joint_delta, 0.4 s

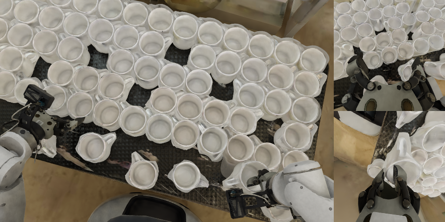R joints 62 -35 -70 -128 -37 -49 27, 269 -237 192, -8 15 -98, 89 46 0, 20. L joints 109 -81 -122 -132 51 -31 -60, 353 338 198, 78 -24 -58, -28 -96 3, 121. Camera 236 8 1144, 18 5 -98, 26 -97 0

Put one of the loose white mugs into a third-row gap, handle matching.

R474374527585625556471494
